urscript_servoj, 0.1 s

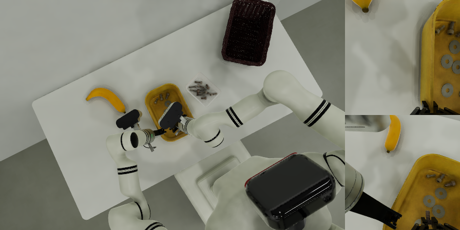R joints 92 114 -155 -71 57 62 78, 332 82 90, 33 17 -93, 37 -93 -4, 12. L joints -36 -104 103 67 -56 -86 -20, 318 158 49, -7 -29 -96, -8 -95 29, 9. Camera 273 122 1007, 9 -5 -99, -53 -85 0
servoj([1.5991, 1.9810, -2.7014, -1.2443, 0.9896, 1.0836, 1.3571]) # right
rq_move(204) # right
servoj([-0.6216, -1.8096, 1.7988, 1.1670, -0.9777, -1.4975, -0.3407]) # left
rq_move(217) # left

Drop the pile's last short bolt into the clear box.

servoj([1.6027, 1.9749, -2.7001, -1.2588, 0.9851, 1.0906, 1.3664]) # right
rq_move(239) # right
rq_move(234) # left
